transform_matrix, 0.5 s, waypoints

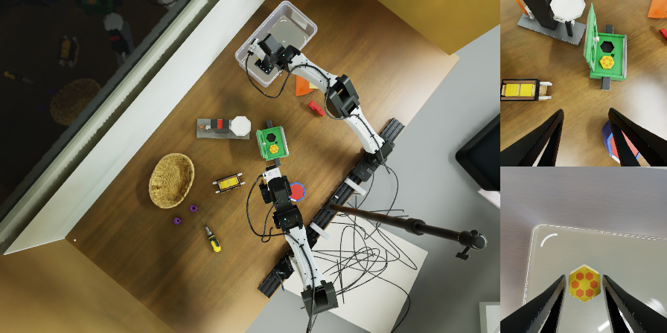R 611 -277 18, 45 3 -89, 8 -100 1, 47. L 269 88 146, 48 -29 -83, -51 -86 0, 57. Camera 314 157 1424, 4 -5 -100, -77 -64 0
right matrix: 0.891 0.076 0.447 0.611 0.071 -0.997 0.027 -0.277 0.448 0.008 -0.894 0.018; gripper: 0.047
left matrix: 0.709 -0.514 0.483 0.269 -0.426 -0.858 -0.288 0.088 0.562 -0.002 -0.827 0.146; gripper: 0.057

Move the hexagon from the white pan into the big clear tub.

right matrix: 0.872 0.075 0.484 0.612 0.071 -0.997 0.027 -0.279 0.485 0.011 -0.875 0.050; gripper: 0.048
left matrix: 0.752 -0.406 0.520 0.289 -0.334 -0.914 -0.231 0.122 0.569 0.000 -0.823 0.147; gripper: 0.058
